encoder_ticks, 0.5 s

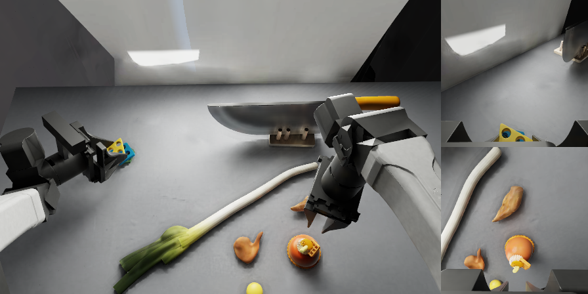R joints 16 116 104 -78 0 37, 331 -131 124, 0 0 -100, -37 -93 0, 23. L joints 18 120 65 24 54 26, 499 281 51, 73 -61 -31, -64 -77 0, 41. Camera 142 32 736, 49 2 -87, 5 -100 0
2227,3367,3228,1159,2047,2470,23,2254,3419,2790,2319,2660,2342,41

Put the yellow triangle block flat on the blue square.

2227,3367,3228,1159,2047,2470,23,2246,3454,2795,2365,2639,2322,0
